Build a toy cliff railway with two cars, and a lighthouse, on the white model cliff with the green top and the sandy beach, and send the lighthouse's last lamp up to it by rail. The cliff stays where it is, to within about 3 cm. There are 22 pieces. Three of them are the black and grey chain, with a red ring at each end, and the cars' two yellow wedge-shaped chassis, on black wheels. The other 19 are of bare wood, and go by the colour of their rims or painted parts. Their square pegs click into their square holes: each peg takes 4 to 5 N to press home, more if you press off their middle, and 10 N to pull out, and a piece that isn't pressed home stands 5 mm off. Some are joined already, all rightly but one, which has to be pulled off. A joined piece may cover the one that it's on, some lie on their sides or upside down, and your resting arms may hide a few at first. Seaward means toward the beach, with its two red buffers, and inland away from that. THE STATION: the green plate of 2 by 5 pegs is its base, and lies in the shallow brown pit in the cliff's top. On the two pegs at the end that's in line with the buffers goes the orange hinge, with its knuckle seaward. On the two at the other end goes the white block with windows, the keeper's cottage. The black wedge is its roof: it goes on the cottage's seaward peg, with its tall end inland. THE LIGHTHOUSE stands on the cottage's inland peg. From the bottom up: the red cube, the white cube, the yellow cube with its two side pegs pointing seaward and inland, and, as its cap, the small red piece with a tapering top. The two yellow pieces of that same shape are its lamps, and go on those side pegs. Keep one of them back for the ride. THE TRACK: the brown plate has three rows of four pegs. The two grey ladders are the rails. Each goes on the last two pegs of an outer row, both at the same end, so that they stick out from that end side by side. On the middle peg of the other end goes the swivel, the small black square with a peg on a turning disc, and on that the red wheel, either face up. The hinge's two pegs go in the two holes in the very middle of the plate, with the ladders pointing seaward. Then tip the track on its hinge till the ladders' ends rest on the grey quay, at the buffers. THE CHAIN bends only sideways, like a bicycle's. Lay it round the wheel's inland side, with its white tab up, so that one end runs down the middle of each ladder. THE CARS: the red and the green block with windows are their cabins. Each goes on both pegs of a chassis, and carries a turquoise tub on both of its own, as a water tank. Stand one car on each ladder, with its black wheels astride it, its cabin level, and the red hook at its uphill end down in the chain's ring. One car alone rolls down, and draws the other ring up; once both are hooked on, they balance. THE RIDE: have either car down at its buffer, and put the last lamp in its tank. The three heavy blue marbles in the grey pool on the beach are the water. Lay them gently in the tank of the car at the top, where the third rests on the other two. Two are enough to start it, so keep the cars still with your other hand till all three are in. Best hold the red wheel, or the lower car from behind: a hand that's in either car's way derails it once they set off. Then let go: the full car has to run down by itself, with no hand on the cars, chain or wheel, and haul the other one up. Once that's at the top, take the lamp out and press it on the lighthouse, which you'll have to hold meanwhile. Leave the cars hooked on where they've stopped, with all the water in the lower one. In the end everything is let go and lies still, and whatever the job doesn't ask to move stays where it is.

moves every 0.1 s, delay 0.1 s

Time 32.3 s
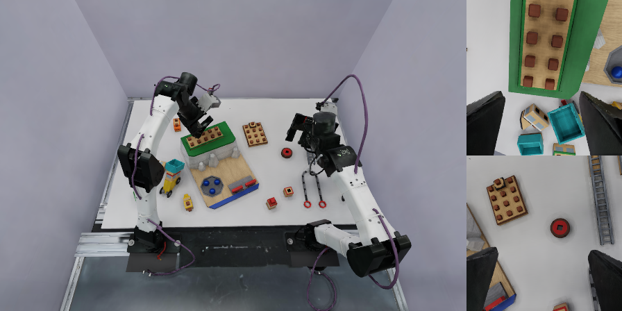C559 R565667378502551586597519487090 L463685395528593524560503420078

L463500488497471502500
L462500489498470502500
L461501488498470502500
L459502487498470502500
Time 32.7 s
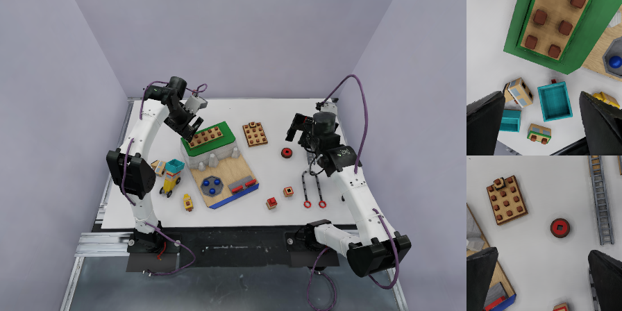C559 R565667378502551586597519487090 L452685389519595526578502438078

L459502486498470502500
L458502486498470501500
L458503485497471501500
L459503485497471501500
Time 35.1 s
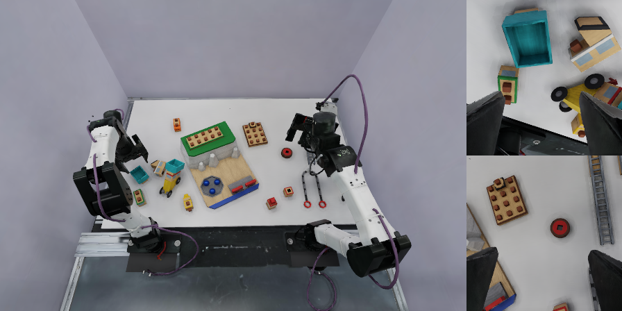C559 R565667378502551586597519487090 L403706365494599511580498560078

L492513500497493500500
L492514500497493500500
L492516499497493500500
L493516498496494500500
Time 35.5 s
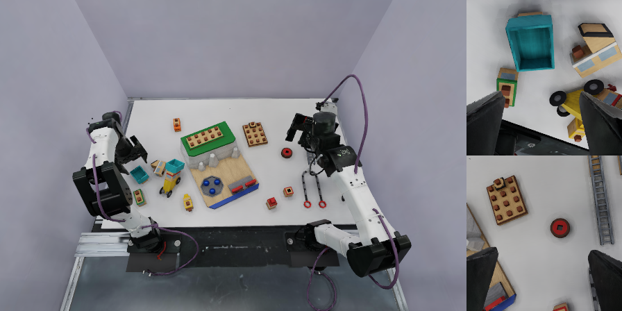C559 R565667378502551586597519487090 L402707365493599511577498564078

L494514499496495500500
L494511500496496500500
L495510500496497500500
L495510499496497500500
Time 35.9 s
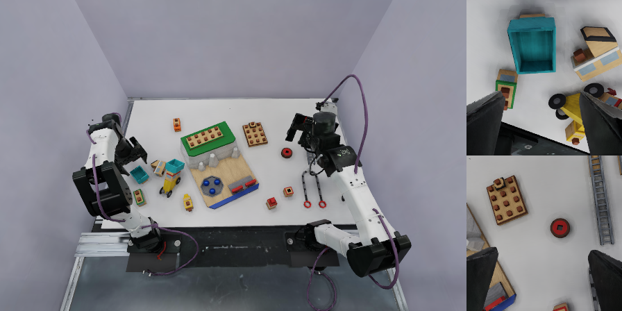C559 R565667378502551586597519487090 L402709365493599511575498566078

L495510499496498500500
L495510499496498500500
L495509499496498500500
L495510499496498500500
L495510499496498500500
L495510499496498500500
L495510499496498500500
L495510499496498500500
L495508499497498500500
L497504499
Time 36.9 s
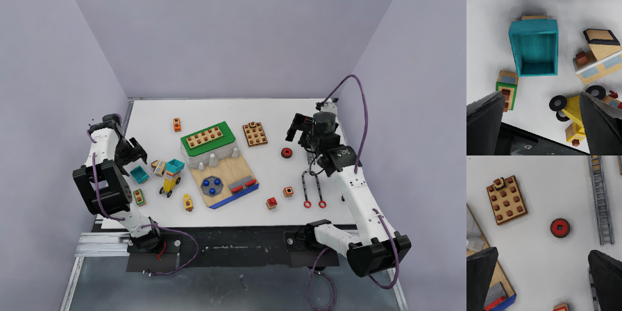C559 R565667378502551586597519487090 L401711365493599509574499567078

L498500500
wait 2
L500501500
L500504500
L499510500
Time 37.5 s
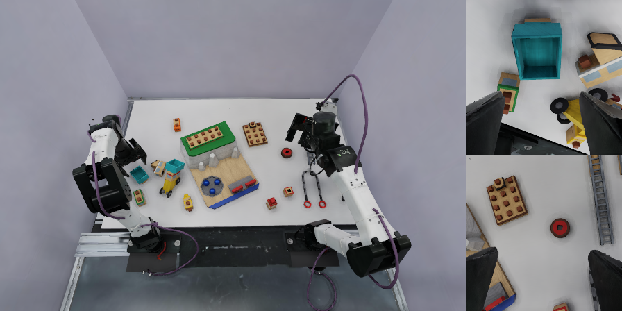C559 R565667378502551586597519487090 L400711365493599508574500568078

L499515499500499501500
L498520499
L498523501500498501500
L497523502
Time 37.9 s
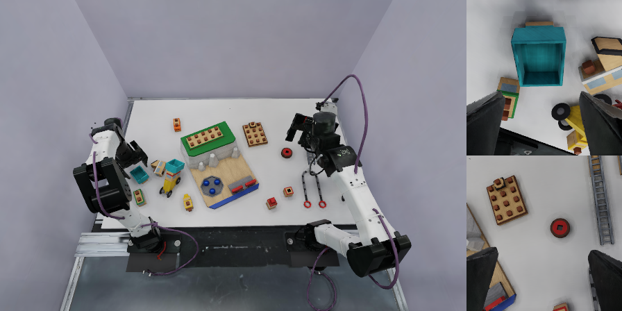C559 R565667378502551586597519487090 L400716364493599507573500568078

L497521504
L498514504
L498511504
L499510503
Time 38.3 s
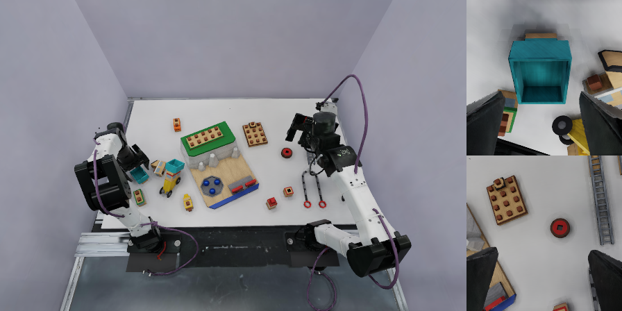C559 R565667378502551586597519487090 L400722364492599507573501569078

L499511501
L500510500
L499509500
L499509501
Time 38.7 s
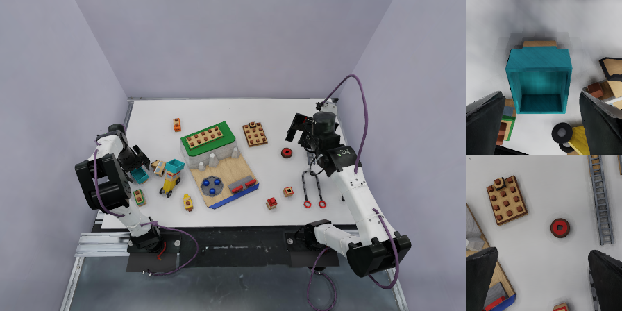C559 R565667378502551586597519487090 L400724364492599508572501569078

L499508501
L500508500
L500506500
L500504499
